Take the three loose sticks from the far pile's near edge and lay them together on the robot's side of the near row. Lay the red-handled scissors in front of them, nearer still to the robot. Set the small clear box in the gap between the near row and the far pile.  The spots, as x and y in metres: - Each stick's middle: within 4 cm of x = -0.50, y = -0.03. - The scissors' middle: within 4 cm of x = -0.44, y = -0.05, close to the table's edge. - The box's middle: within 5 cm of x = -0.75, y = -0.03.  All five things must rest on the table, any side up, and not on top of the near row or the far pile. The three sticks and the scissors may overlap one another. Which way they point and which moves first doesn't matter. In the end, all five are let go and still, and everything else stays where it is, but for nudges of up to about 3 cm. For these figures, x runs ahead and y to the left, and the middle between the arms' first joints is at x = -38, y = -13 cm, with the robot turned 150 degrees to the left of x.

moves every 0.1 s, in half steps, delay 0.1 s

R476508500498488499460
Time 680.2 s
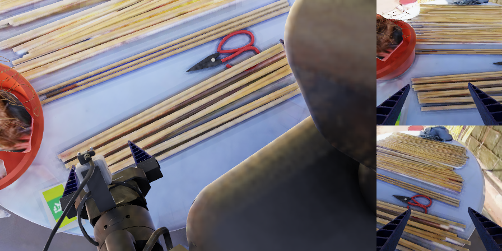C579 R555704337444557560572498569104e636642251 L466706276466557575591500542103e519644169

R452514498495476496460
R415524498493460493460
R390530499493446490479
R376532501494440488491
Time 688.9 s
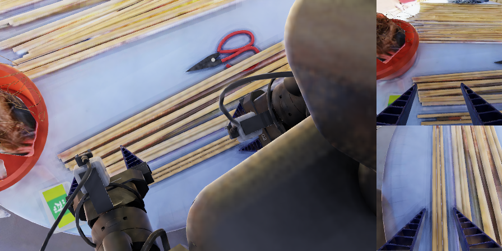C579 R527739287445579473456500590058e625657311 L465707275466557575591499542077e517644168

R505446521504518491536 L457534464494498498500
R506444544508538481522 L452538460492498497500
R498464560509554474507 L448540455491498499500
R500494574506562467500 L448538455493498500500
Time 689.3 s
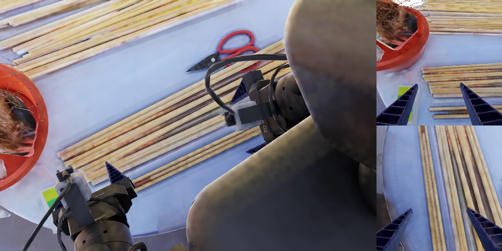C579 R529730293449585486474500596100e625658307 L457714268467561572590499543076e509642165

R503506581502564467500 L448540455494498498500
R503508584499564467500 L449538458492498497500
R504508587496564465500 L454534462491498499500
R503506584493564465500 L459528468494498501500
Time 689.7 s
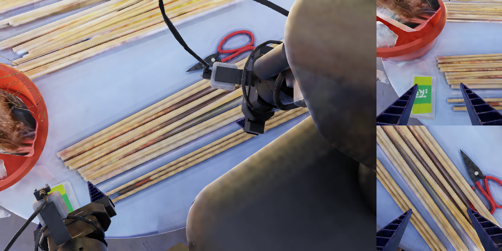C579 R530731309471595505520501598100e610666302 L448722259467565568590499544076e499640163

R503508584486564468500 L467524474496498499500
R506508581482564470500 L472520477
R506508576483560473500e424480564 L479512485
R505506565482552477500e441470571 L487510488498500499500
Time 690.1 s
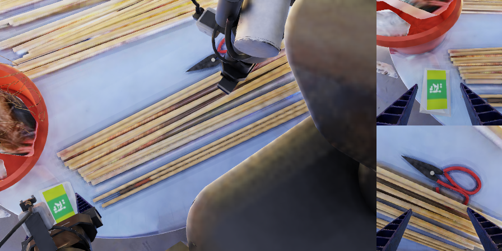C579 R531732325495600502562501578100e591668306 L442726254467567566589500545076e493639163

R508504553487536483500 L494506495
R505502534490524490500
R502502511494512495500
R501500506e500492517 L504502501
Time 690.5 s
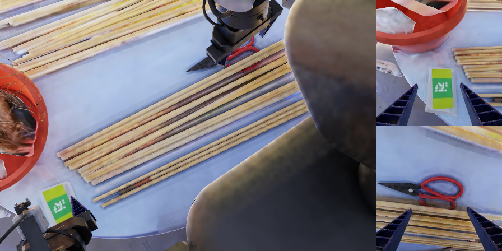C579 R532733334505600494579500562100e583664316 L440727253467568566589500545076e491638163

Re505494514 L504502501
R503502502
hold
hold
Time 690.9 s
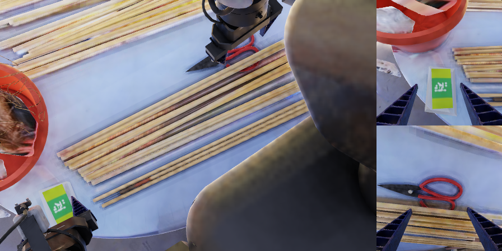C579 R531733334505600493579500561100e583663317 L440727253467568566589500545076e490638163

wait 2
R502520501 L504522498500508500500
R500538500500496500500 L507542497500516500500
R503540500 L504550495497512500500
R502532497e505490521 L500544497
R501516498e506488522 L500524500
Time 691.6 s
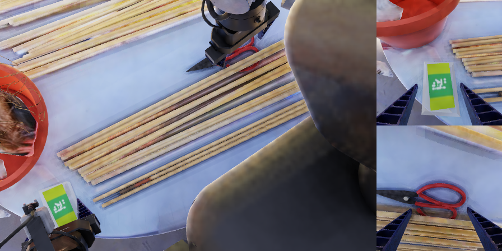C579 R531739334504600493578501562100e583663317 L441734253472568568592500539076e484638165

R504504505 L500508500
hold
hold
hold
R500500500500500500460 L502500501500500500460
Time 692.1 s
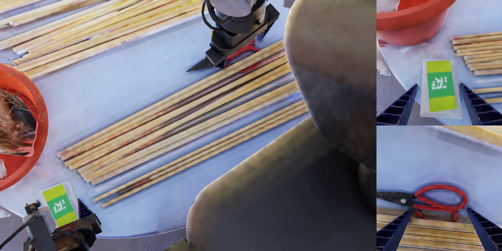C579 R532741334505600493578500562100e584662320 L441736253472568568592500539076e483639166

R500500500500500500460 L500500500500500500460
R500500500500500500460 L500500500500500500460
R500500500500500500460 L501500498500500500460
R500500500500500500460 L501500498500500500460
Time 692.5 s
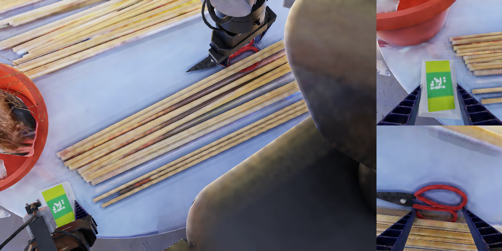C579 R532741334505600493578500562085e584662320 L441736253472568568592500539058e483639166

R500500500500500500460 L500500500500500500460
R492494514 L501488498
R486490527 L502476497
R476482540 L496462495
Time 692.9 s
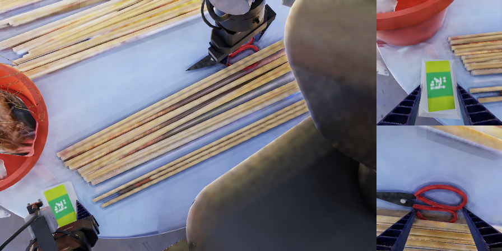C579 R531740336505600493578500563085e583661321 L442735253472568568592499538058e484639165

R474476543e475468541 L494456495
R483464527e491470540 L494464498
R499458514 L494472498
R500474500 L494484498
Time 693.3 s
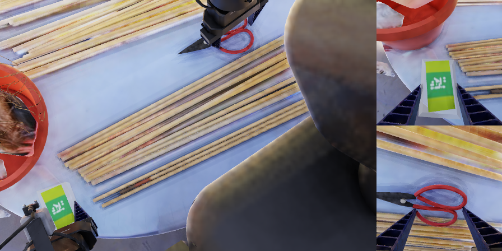C579 R528735342505600493578500562085e579656327 L443729253472568568592499538058e485635162

R496490502 L493492500
L493496500
L493496500
L493496500
L493496500
L493496500
L494496501
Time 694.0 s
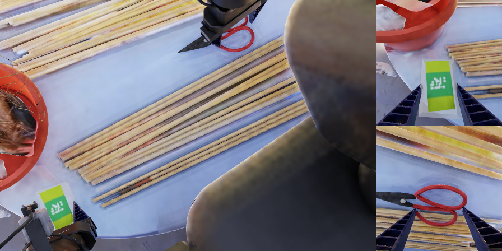C579 R527732342505600493578500562085e580656328 L442728252472568568592499538058e485634162

L497498500
hold
hold
R505500479 L508498520
R512500457 L517498542500502500490
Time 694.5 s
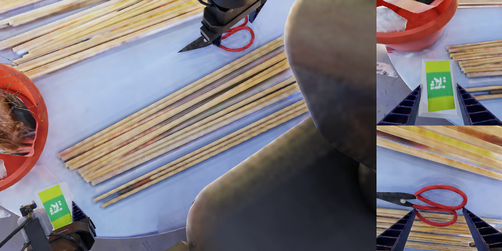C579 R527732341505600493578500562085e581656327 L442728253472568568592500539058e486635163

R522502422500496500490 L533494581503506500490
R527500398e545518483 L544498603500508500490
R530500381500492500490e545514483 L556496620503508500490
R531500379500490500490 L558494624503508500490
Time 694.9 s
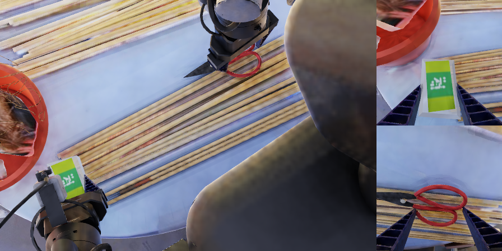C579 R531732325505600494578500562085e587660323 L448728268474569568593501536058e491646169

R532502375497492500490 L558496624501508498490
R530500376497494500490 L557496625502508497490
R530500373500494500490e517510480 L560496625504508498490
R530498373499494502490e508506486 L560498622501508498490
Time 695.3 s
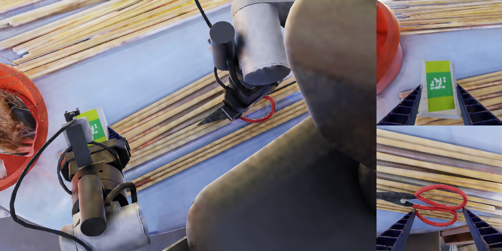C579 R538732301506600494576500565085e593664316 L458727293477568569595500531058e496661185

R531504386499490502490 L558506614501508498490
R527512394498492499490 L555510609501508498490e489532586
R518530427 L540532568498506499490e477516555
R511544461e496498505 L523546536500506500490
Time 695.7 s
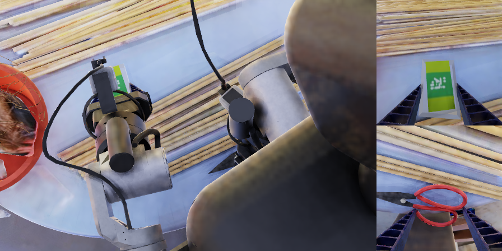C579 R543734280506600494573500568085e594666311 L468729314480568571596499528058e498669202

R507540487e494492523 L513546509
R503526500 L509530504
R502512501 L508514503e484498501
R501506498 L508506503e484498498
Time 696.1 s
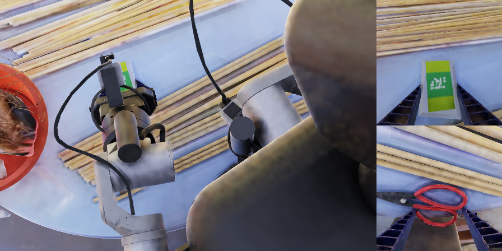C579 R544740277506600494573500568085e593666312 L469736317481568571596499527058e496670206

L506500502
L506500502
L506500502
L506500502
L507500500
L507500500
L507500500
L507502500
L507502500
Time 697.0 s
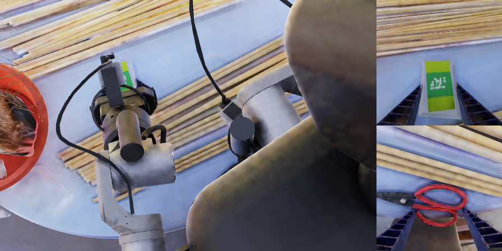C579 R544740277506600494573500568085e593666312 L469736317481568571596499526058e494670206

hold
hold
hold
hold
hold
